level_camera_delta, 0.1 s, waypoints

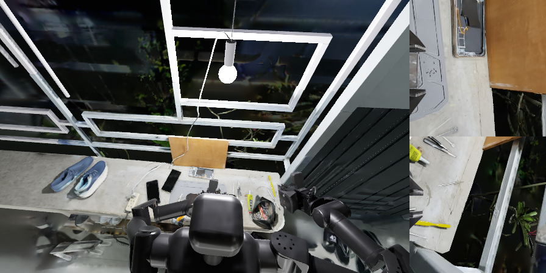R 429 992 416, -20 71 67, 96 0 28, 17. L 56 1140 459, 16 68 71, 98 0 -21, 45. Camera 1199, 0 79 62, 100 0 0

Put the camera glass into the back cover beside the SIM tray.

R500500500500500500501 L486500539501501500486
